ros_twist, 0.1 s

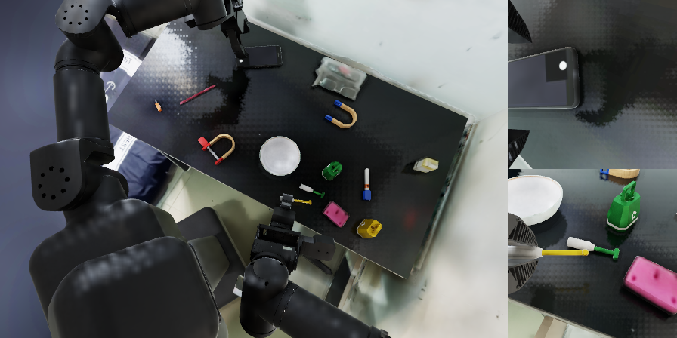R 346 34 56, 49 40 -78, -48 -63 -62, 13. L 497 539 50, 29 -18 -94, 52 86 0, 89. Camera 228 19 808, 11 19 -98, 87 -49 0

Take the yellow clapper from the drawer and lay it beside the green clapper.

right_twist: {linear: {x: 0.004, y: 0.001, z: -0.069}, angular: {x: -0.02, y: -0.01, z: 0.03}}
right_gripper: {position: 0.000}
left_twist: {linear: {x: 0.000, y: 0.000, z: 0.000}, angular: {x: 0.00, y: 0.00, z: 0.00}}
left_gripper: {position: 0.090}
